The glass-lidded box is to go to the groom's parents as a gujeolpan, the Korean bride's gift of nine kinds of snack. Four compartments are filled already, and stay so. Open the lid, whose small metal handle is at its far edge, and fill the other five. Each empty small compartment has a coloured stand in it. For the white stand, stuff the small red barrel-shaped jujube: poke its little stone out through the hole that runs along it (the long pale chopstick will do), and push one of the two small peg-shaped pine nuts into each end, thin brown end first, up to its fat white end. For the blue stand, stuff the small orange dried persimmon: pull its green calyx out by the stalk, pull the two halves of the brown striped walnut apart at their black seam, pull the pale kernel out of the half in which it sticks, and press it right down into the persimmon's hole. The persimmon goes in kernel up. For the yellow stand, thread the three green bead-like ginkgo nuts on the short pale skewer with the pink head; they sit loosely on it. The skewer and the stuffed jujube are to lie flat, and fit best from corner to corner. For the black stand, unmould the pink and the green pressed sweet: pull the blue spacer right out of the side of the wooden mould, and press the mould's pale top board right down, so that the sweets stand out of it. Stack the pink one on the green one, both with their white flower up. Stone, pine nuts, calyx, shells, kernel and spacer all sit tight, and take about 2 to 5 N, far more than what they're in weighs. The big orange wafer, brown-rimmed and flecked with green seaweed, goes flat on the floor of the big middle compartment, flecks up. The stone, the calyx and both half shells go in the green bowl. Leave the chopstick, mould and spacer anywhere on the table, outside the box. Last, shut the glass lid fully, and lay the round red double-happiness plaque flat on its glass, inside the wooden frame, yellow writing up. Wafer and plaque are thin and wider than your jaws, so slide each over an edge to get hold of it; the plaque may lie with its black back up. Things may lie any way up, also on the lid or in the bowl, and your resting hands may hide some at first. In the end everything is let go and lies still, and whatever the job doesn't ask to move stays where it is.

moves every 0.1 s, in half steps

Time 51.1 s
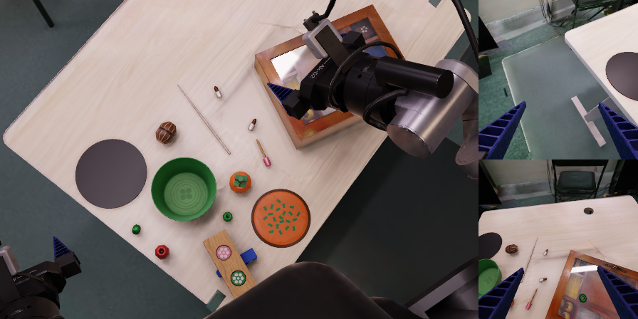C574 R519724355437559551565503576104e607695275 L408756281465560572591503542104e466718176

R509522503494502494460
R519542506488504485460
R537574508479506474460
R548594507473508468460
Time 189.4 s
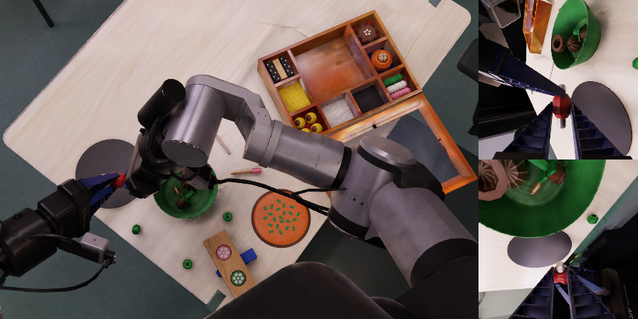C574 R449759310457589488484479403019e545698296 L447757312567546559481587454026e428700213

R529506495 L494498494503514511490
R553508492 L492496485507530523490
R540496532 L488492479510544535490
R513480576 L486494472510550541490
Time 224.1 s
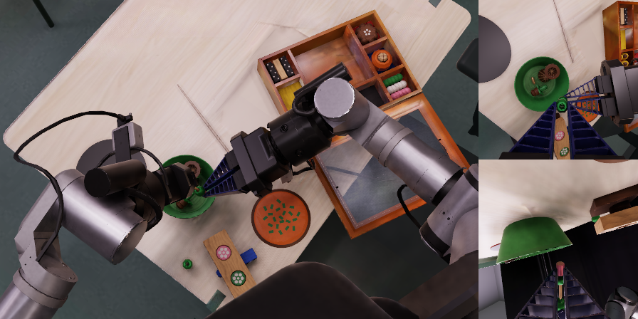C574 R484758305423549459534477409010e581704288 L477743308529587540588460524017e424687226

L504506499
L509512499
L511516497
L511516497
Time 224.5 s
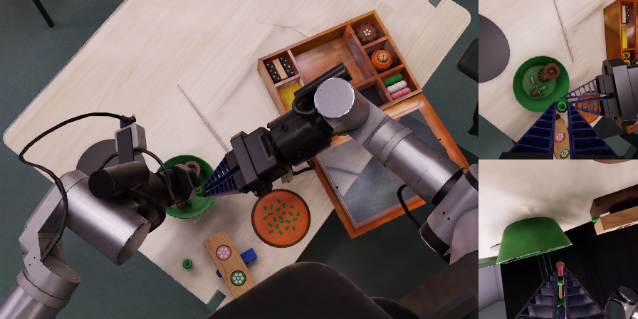C574 R484758305423549459534477409010e581704288 L478745309528587540588460524017e425688226

L509512499
L509514497
R496496499 L511518493
R496494499 L513520494
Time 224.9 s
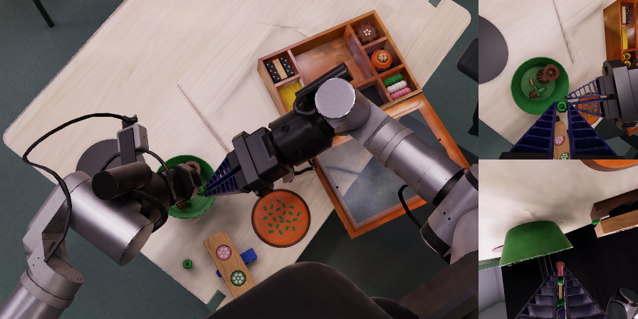C574 R484759305423550460533477408010e581704288 L478745309528587541588460524017e426689226

R494492498 L511520491
R492492497 L511516491
R491490497 L510514489
R491488497 L508514488
R491488497 L508514490
R491488497 L508514490
R491488497 L508514488
R491488497 L508514488
R491488497 L508514488
R491488497 L508514488
R491488497 L508514490
R491488497 L508512490
R491488497 L508512488
R491488497 L510514489
R491488497 L503502491
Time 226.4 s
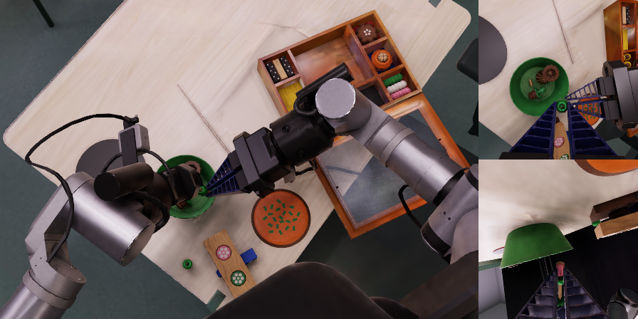C574 R485759305424550460533477408010e581704288 L479746309528587541588460524017e426689226

R491488497 L499492491
R492488499 L494484492
R497496501 L493480496
L499488497
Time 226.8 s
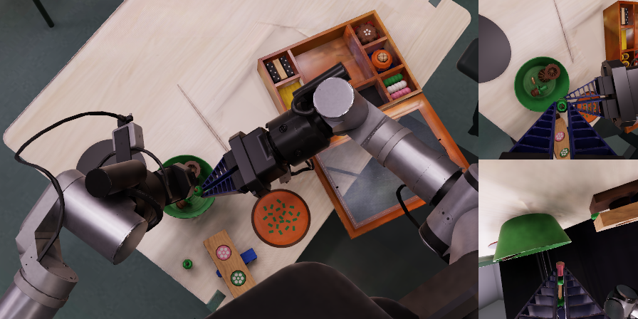C574 R483756304422548459534477409010e580704288 L477743309528587540588460525017e425688226

R505510504 L503496499
R508512503
R508510503
R506508500
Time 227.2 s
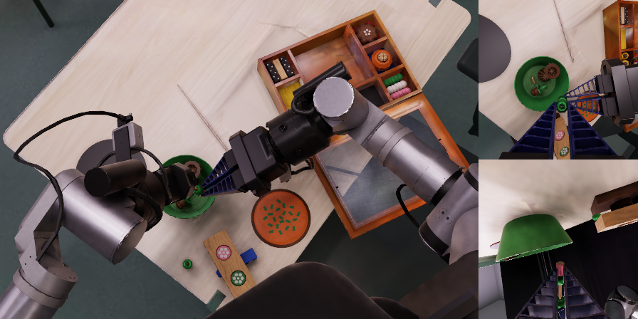C574 R483757305422548459534477409010e580704288 L477743308529587540588460524017e424687226

R504506499
R503504499
hold
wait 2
L502500501496502501490
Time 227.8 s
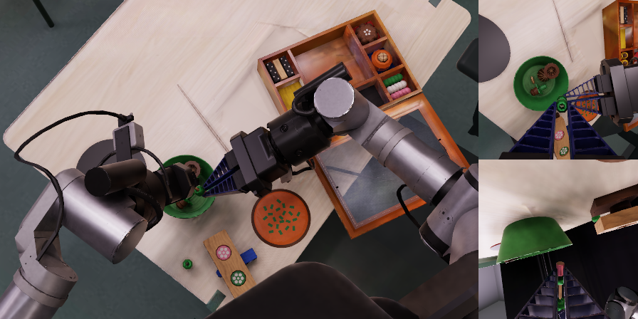C574 R483758305423549459534477409010e581704288 L478743308529587539588460524017e425687226

hold
hold
L503508499
L505512497
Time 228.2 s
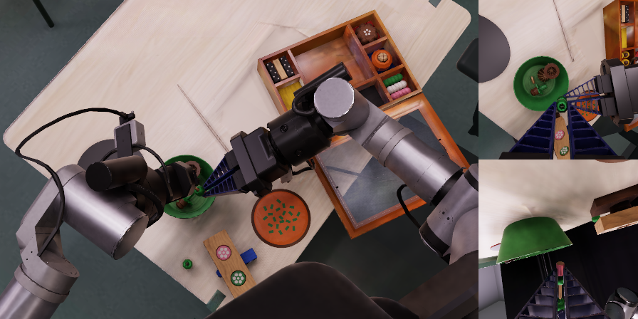C574 R484758305423549459534477409010e581704288 L478743309529588539589460524017e425687227

L509516497
L509516497
L508514496
L505512497
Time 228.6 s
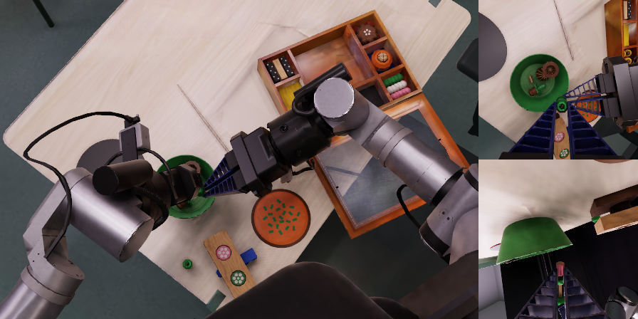C574 R484758305423549459534477409010e581704288 L479746308529588539589460524017e426688227

L505512497
L507514498
L505512497
L503508497
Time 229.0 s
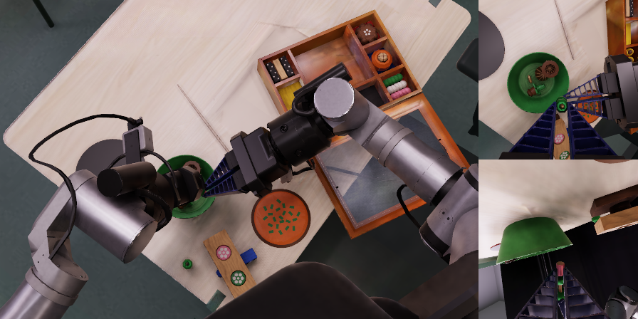C574 R484758305423549459534477409010e581704288 L480748308529588539589460524017e427689227

L503504499
hold
hold
hold
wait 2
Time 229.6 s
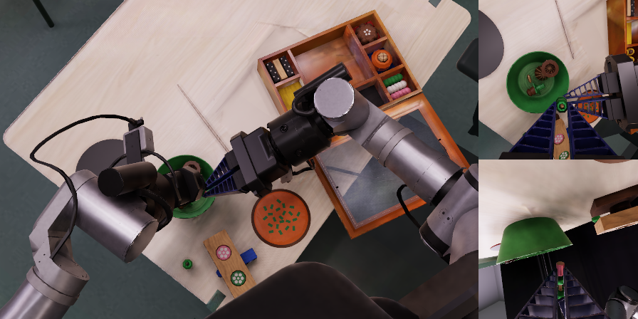C574 R484758305423549459534477409010e581704289 L480748308529588538588460524017e427689227

hold
R500496506 L500500500500500500514
R498492512 L500500500500500500514
R496486524 L489478503500500500512
R495482528 L479456506
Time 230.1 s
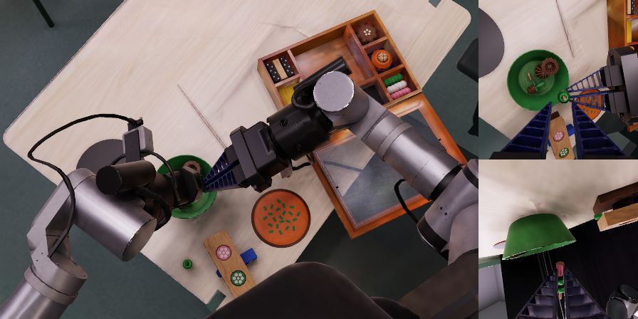C574 R483756308423549459534477409010e579703290 L479746308529588537588460524030e426688228

R495478534 L485460474490508511500
R494476538 L502480435476516522500
R495474540 L509526408470522528500
R495474540 L508564399468526534500
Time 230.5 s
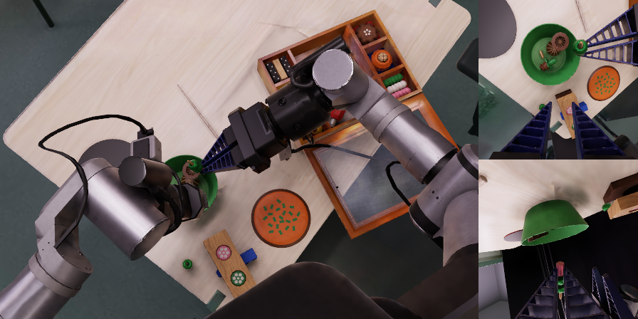C574 R483752315423549459534477409010e576700295 L479747293517597518596479519030e427684232

R494478536 L499594401468524532500
R494480532 L495602420476520528500
R496484524 L490590442483514520500
R498486520 L495572456487510513500
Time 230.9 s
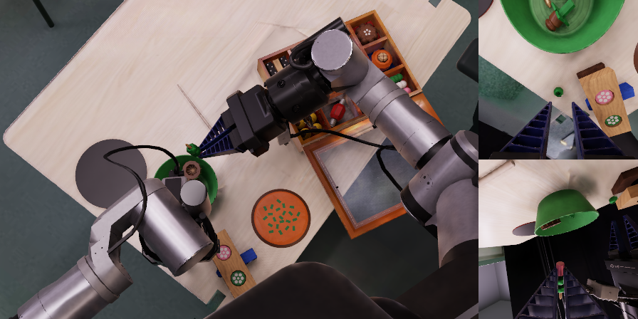C574 R482748321423549459533477409010e573697299 L478765279501600501600499507030e433688234

R499492510 L496538482494504506500
R499496504 L500514494
hold
hold
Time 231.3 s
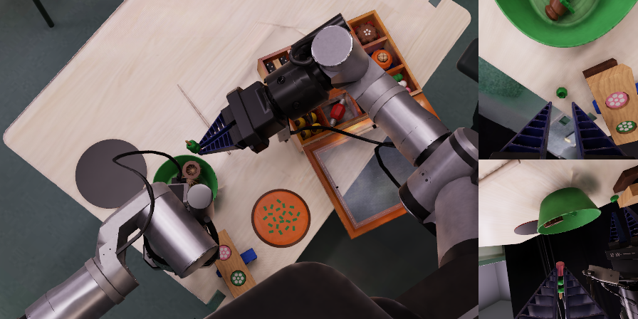C574 R482748322423549459533477409010e572697299 L477768277499600499600501506030e434689234

hold
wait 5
L500512500
L500520500
L499524496500498500500
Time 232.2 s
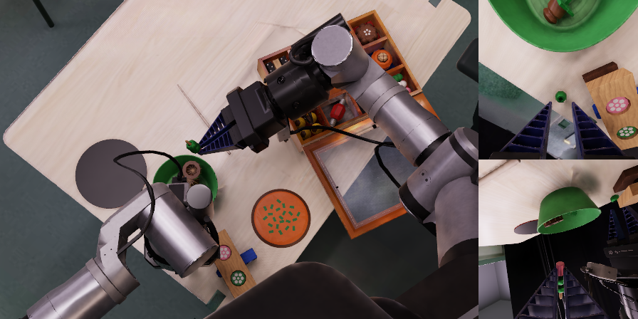C574 R482748322423549459534477409010e572697299 L477770278500600500600500506030e434690234

L499518496
L499516496
L499516497
L499516496
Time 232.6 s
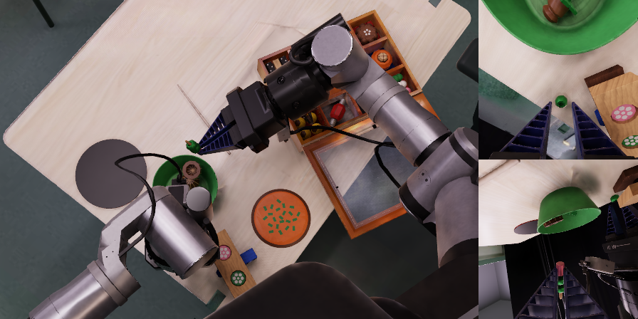C574 R482748322423549459534477409010e572697299 L477773278500600500600500507030e435691233

L499516496
L501514496
L501508496500500500470
L501504496500500500470
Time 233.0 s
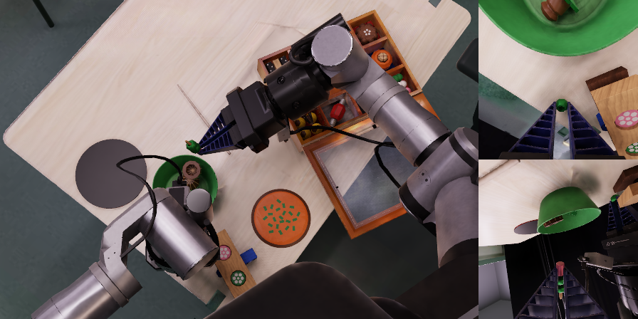C574 R482748322423549459534477409010e572697299 L477775277500600500600500507017e435691233

L501502498500500500483
L499502497500500500484
L499502497500500500484
L499502497
L499502497
L499502497
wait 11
R501506485500496500491 L499476497
R502512469501492498491 L499452497
R504520444501486498491 L498420520497492489490
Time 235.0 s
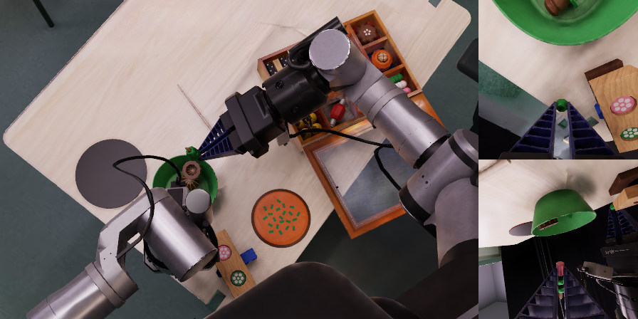C574 R482749318424549457537477410010e573698298 L477769276501600498600499508017e433690233

R504526430501484498491 L497402535495482477490
R505530413501480498491 L489384553497474465490
R508528406500478500491 L490374556498470455490
R509522408500478500491 L485380558504470455490
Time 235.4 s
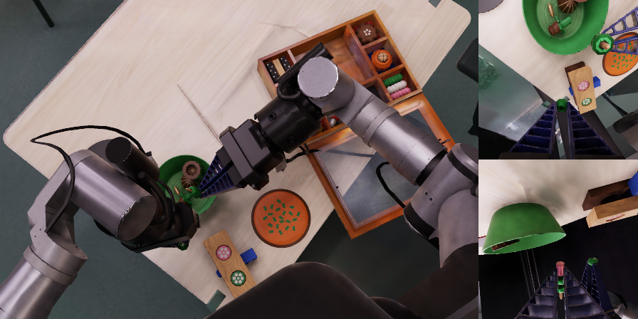C574 R483754301431550447549478416010e574701294 L476747284528596497593473526017e427683232

R509520416500480500491 L489392553507476458490
R507514435502484501491 L506458534506486475490e482488490
R506510451500488500491 L518518516503494491490e501504498
R504504476500494500491 L516524501
